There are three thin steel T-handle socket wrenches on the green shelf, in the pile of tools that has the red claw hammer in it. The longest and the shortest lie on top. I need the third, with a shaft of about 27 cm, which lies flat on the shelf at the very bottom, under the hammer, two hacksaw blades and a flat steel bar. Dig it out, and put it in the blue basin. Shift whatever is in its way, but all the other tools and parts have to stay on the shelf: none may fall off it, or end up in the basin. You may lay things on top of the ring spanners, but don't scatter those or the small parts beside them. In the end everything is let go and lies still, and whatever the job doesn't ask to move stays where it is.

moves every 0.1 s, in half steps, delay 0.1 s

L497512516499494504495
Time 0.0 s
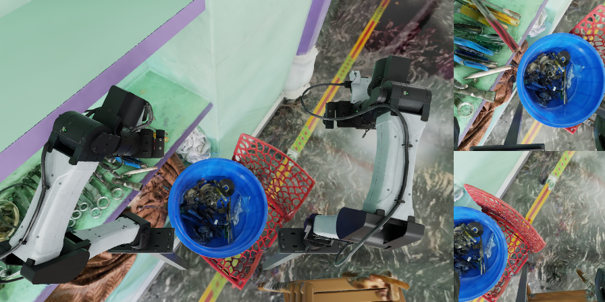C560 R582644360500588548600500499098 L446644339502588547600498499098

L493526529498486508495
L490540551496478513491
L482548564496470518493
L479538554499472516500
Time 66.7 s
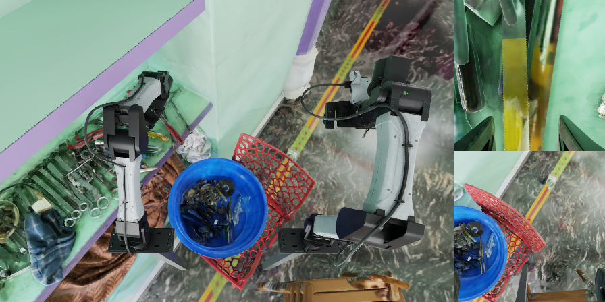C560 R582644360500588548600500499098 L419705397451587498526517595047

L524500484513496500500
L523500486513498500500
L523500488511500499500
L523498488509500497500
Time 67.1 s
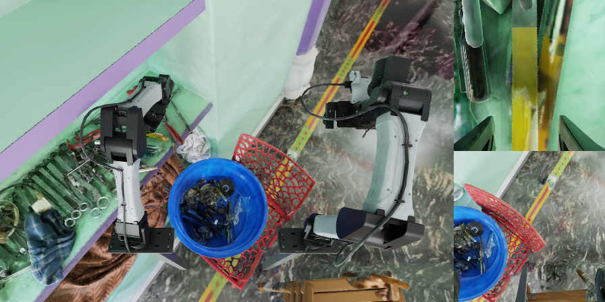C560 R582644360500588548600500499098 L421705394451587500524513596047

L523500488509500497500
L523502488510500495500
L519500491509500497500
L518500497507502498500
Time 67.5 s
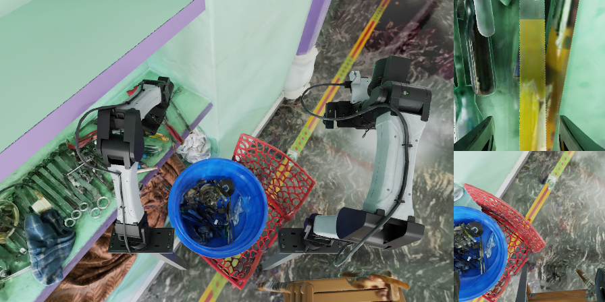C560 R582644360500588548600500499098 L422706392453588503524509597047

L516500501
L516500501
L516500501
L516500503
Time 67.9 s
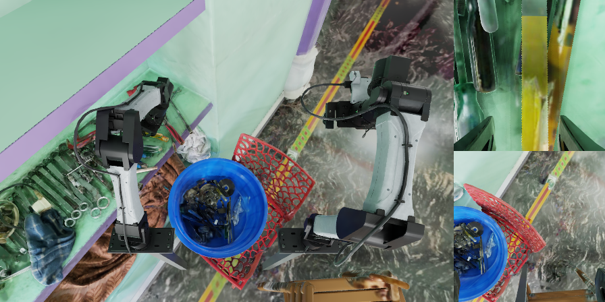C560 R582644360500588548600500499098 L422706392454589504523508597047

L516500503
L516500503
L514498502
L514500502
L512498502
L508498500
L508498502
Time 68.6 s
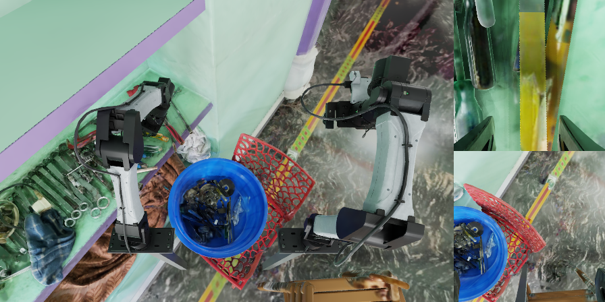C560 R582644360500588548600500499098 L423706392454589505524508597047

L508498502
L508498502
L508498502
L508498502
L506498500
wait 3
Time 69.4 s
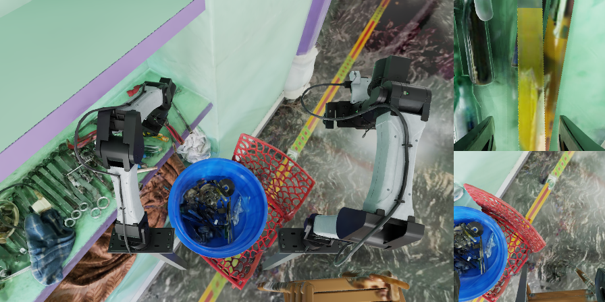C560 R582644360500588548600500499098 L424706392454589506525507597047

hold
L499518504
L501532504
L499532502
L497538497495500503500
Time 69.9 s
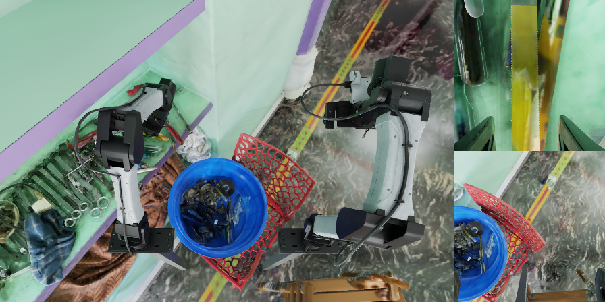C560 R582644360500588548600500499098 L424707393455589508524504597047

L497542497495500503500
L496542492492500504500
L496544492491500503495
L496544492491500503495
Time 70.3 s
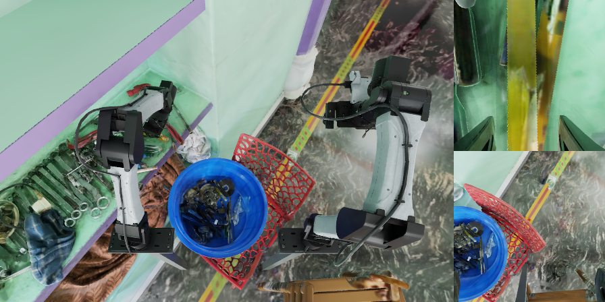C560 R582644360500588548600500499098 L425709393455589509524502597046

L496544492491500503495
L497542491489500503490
L497538491489500503490
L496534492489500503490
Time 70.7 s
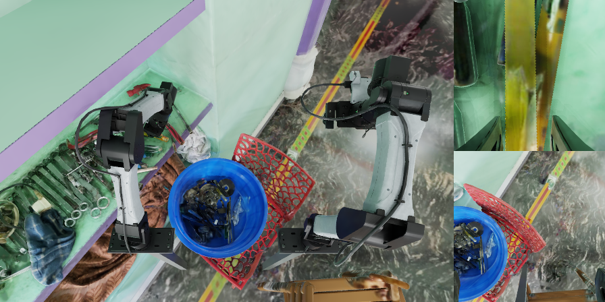C560 R582644360500588548600500499098 L425710393455589510524502597035

L496534492491500503490
L496534492491500503490
L496534492489500503490
L496532492489500503490
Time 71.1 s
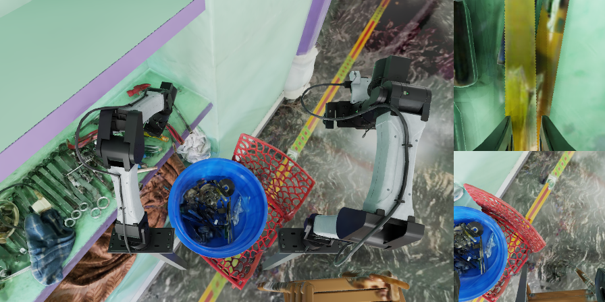C560 R582644360500588548600500499098 L425711393455589510524501597020

L496532492491500503491
L496532492491500503493
L496532492491500503494
L496532492491500503495
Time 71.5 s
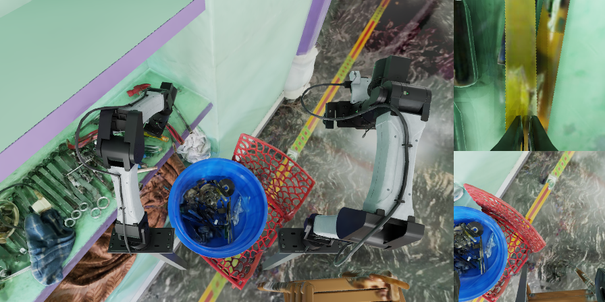C560 R582644360500588548600500499098 L425711393455589510524502597006

L496532492491500503500
L498526493491500503500
L497518495493500502500
L499516496
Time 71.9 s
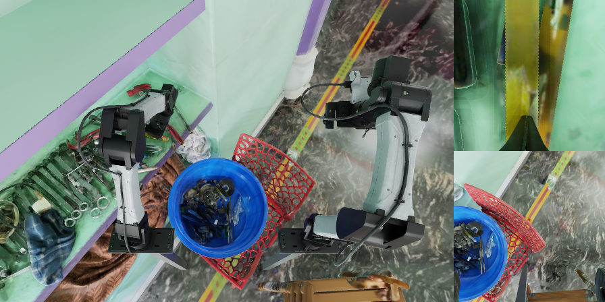C560 R582644360500588548600500499098 L424713393453588508525504597000

L499504496
L499494496
L498494499
L499496502
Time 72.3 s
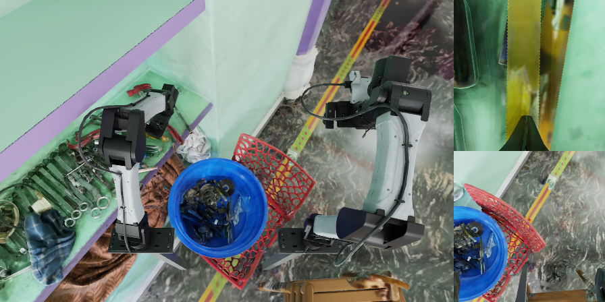C560 R582644360500588548600500499098 L424713392453588507525505597000

L500496506
L500496506
L500496506
L500496506
L500496506
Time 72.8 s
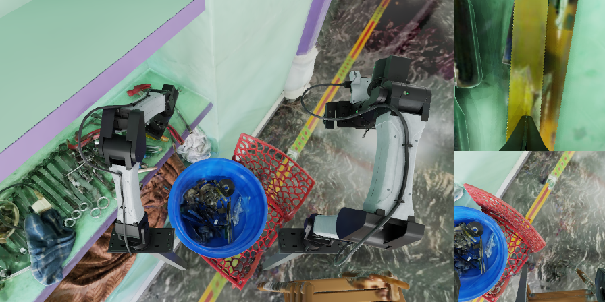C560 R582644360500588548600500499098 L424713392453588507525506597000

L500496506
L502496507
L503498505
hold
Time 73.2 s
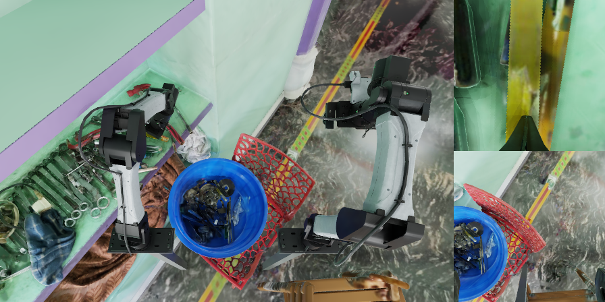C560 R582644360500588548600500499098 L424712393453588507525506597000

hold
hold
L499502496
L497504491
L497504484
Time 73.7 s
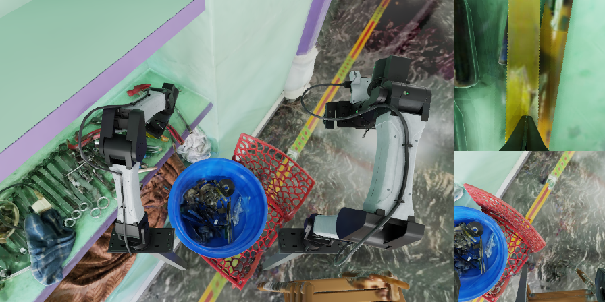C560 R582644360500588548600500499098 L424712393453588507525506597000

L493504477
L490500472
L489494474
L488490473
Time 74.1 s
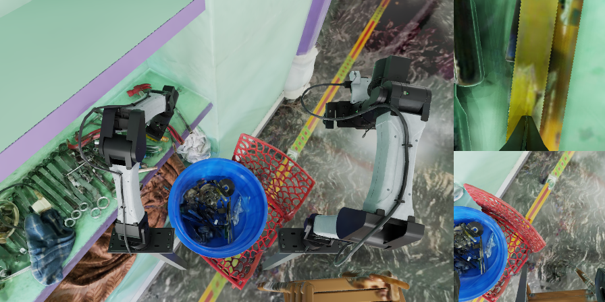C560 R582644360500588548600500499098 L424714391453588506525507597000

L485490474
L484490476
L486490479
L483478482502500507500
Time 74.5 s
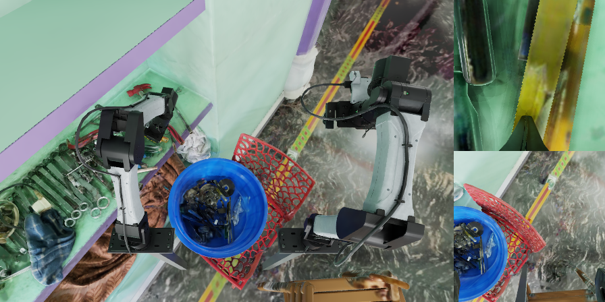C560 R582644360500588548600500499098 L424714389453588506525507597000

L481466488506500514500
L467458492510498528500
L457452497513494540500
L437458499513490544500
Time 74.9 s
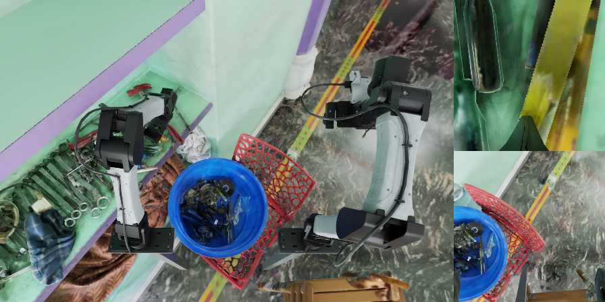C560 R582644360500588548600500499098 L421712388448585506524507597000

L432466504513490544500
L439474502509492537500
L446490500506496527500
L447504496502496520500
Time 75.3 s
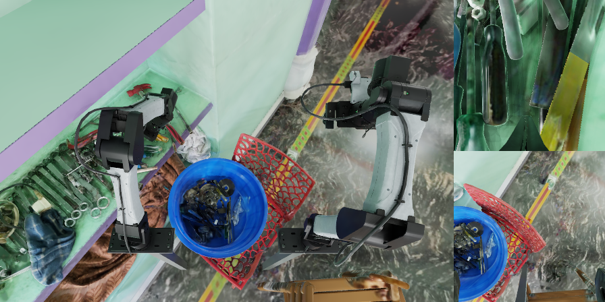C560 R582644360500588548600500499098 L415708390435575510520505598000

L451512491497498516500
L460510487494500513500
L468512490494500511500
L471512491495500509500
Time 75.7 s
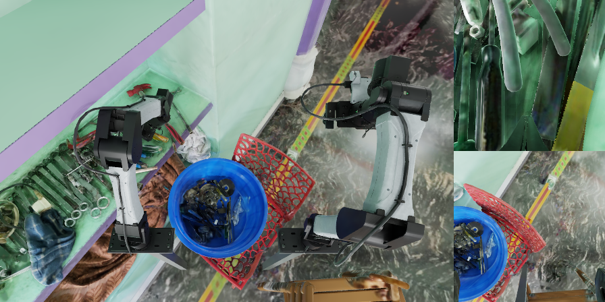C560 R582644360500588548600500499098 L410709391432572511518503598000

L469514490493500508500
L469514490493500508500
L469514490493500508500
L474512488493500508500
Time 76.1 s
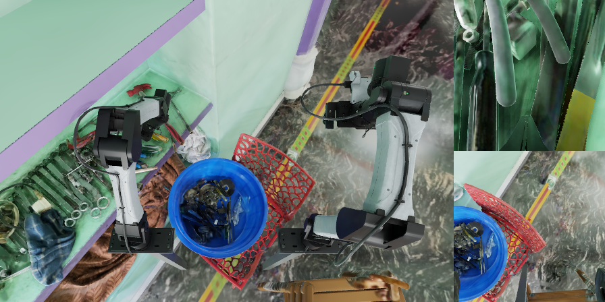C560 R582644360500588548600500499098 L408711392431572511518503598000

L479508487493502508500
L481504486494502506500
L483504486494500506500
L484502484496500507500
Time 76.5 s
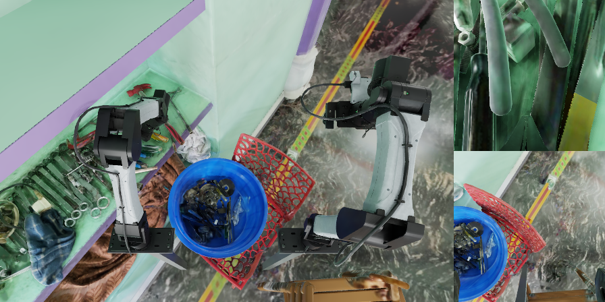C560 R582644360500588548600500499098 L407712393431572511519503598000

L484502484496500507500
L484504484496500507500
L484504484496500507500
L484502484494500505500
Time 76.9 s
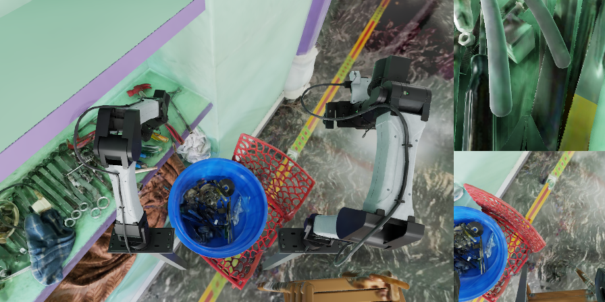C560 R582644360500588548600500499098 L407712393431571511519503598000

L486504485494500505500
L486502485494500505500
L486502485494498505500
L486504485494498505500
L486502485496500505500
L485502487
L486502485494498505500
L486502485494498505500
L486502485494500505500
L485502487
L486502485496498505500
L486504485494498505500
L486502485494498505500
L485502487496498505500
L485502487
L485502487496500505500
L486502485494498505500
L487504494494498505500
L491504503496498505500
L495504517497500503500
L499504525496504499500
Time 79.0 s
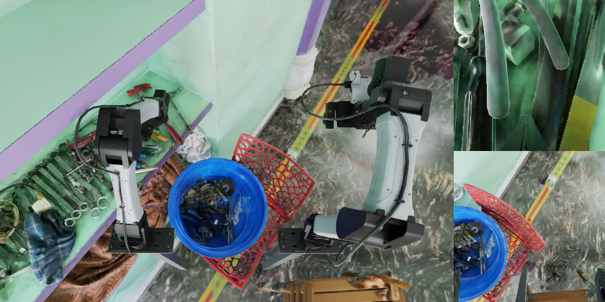C560 R582644360500588548600500499098 L407712393430571510519505598000

L503504530498508493500
L506506529499510489500
L504504520499508491500
L503506518497508489500
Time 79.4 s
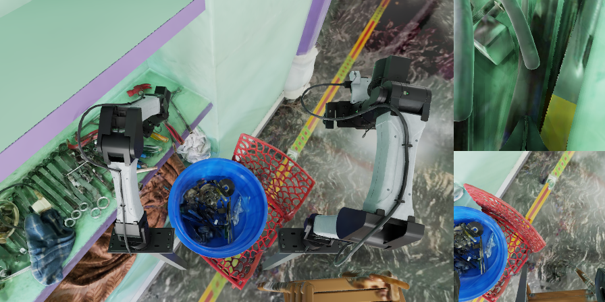C560 R582644360500588548600500499098 L408712398432572512522504598000

L502506520497510489500
L501506517497508489500
L501508517498510487500
L499510516500510487500
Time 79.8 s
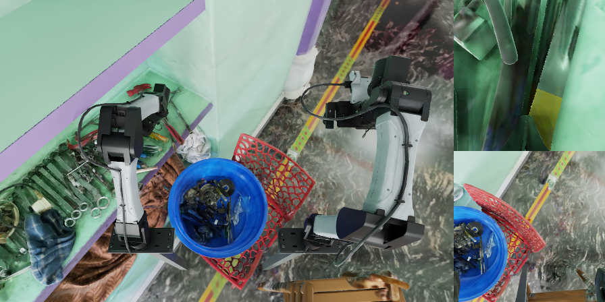C560 R582644360500588548600500499098 L410713400436576514525504597000

L498508512499510489500
L500508508498506493500
L500506508
L498504508
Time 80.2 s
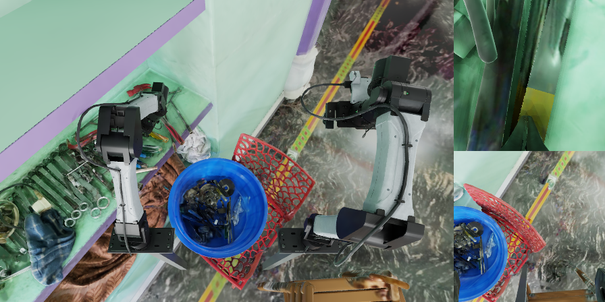C560 R582644360500588548600500499098 L411714402441579516529502596000

L496500505
L493498502
L494498500
L494498500
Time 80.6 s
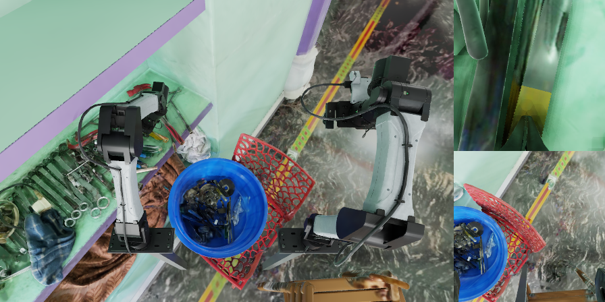C560 R582644360500588548600500499098 L411714403442579516529502596000

L494498500
L494498500
L494498500
L494498500
L494498500
L494498500
L494498500
L494498500
L494498500
L496498501
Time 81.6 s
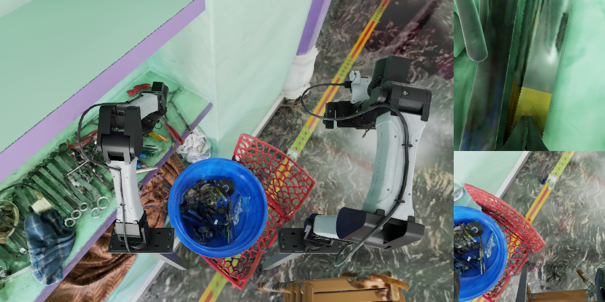C560 R582644360500588548600500499098 L411714403442579516530502595000

hold
hold
hold
L508484496497504501509
L515472492496506501509
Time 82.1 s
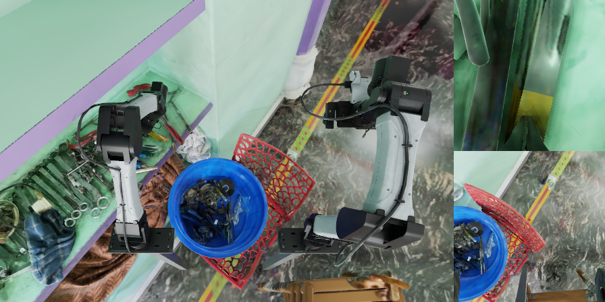C560 R582644360500588548600500499098 L410714403441579516530503595001

L522462476495512503527
L530454465497516501523
L524456451495518503521
L519462447493520502511
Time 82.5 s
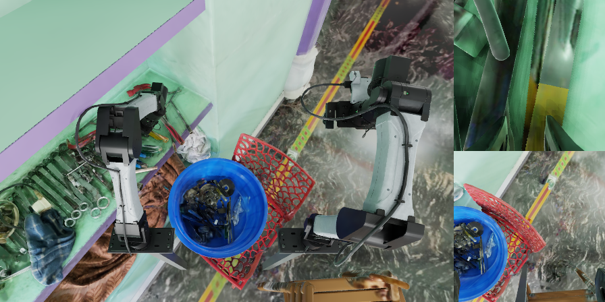C560 R582644360500588548600500499098 L411712399441580514533508594032

L513476458495516503505
L507490477497512501500
L502498492502508501500
L499502496503506499500
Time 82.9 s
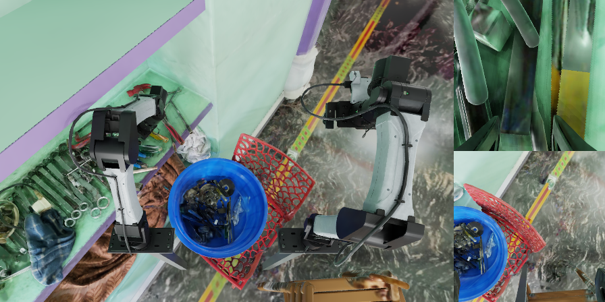C560 R582644360500588548600500499098 L411711394442580514539512591039

L499506496
L497508495
L495508494
L492512491
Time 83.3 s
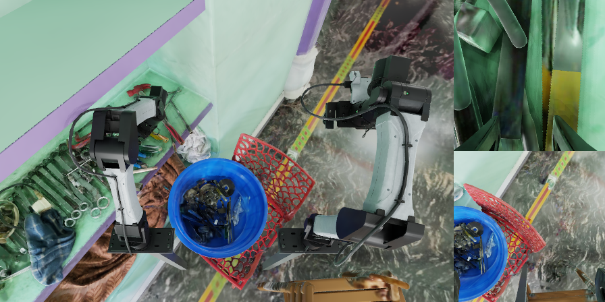C560 R582644360500588548600500499098 L411712395442580517541510591039

L493518489
L493522489
L496520486
L498518485
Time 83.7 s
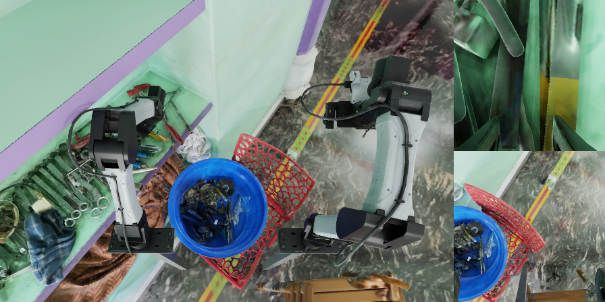C560 R582644360500588548600500499098 L410712396443580518541509591039

L499518483
L500516485
L501516484
L498516485
L498516485
L500516485
L500516485
L500516485
L500516485
L500516485
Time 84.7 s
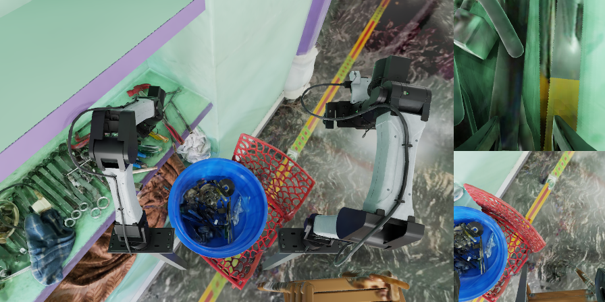C560 R582644360500588548600500499098 L410712396443580518542509591039

L500514485
L499510489
L500506494
L501504496
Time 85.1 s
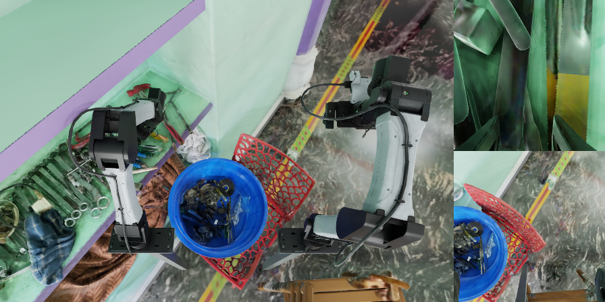C560 R582644360500588548600500499098 L410714395442580517542511590039

L501504496
hold
hold
hold
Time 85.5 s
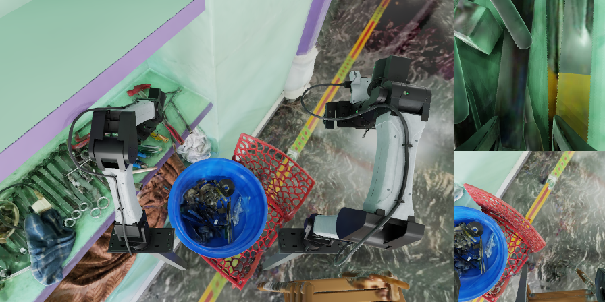C560 R582644360500588548600500499098 L410714395442580517542511590039

hold
hold
hold
hold
